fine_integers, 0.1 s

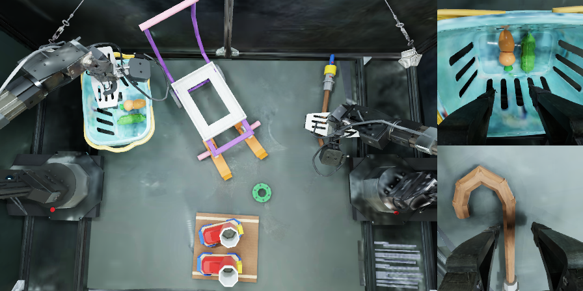R 185 -297 23, 6 -1 -100, 16 99 0, 36. L 256 294 152, -1 -1 -100, -99 -16 1, 36. Camera 3 7 866, 15 2 -99, 1 -100 -1
18524,-29716,2286,2457,30714,-125,3576,25598,29366,15235,23844,-20338,-5,3597

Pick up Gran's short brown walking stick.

18040,-30193,1792,2587,30834,-408,3646,25598,29362,15212,23844,-20331,-6,3679
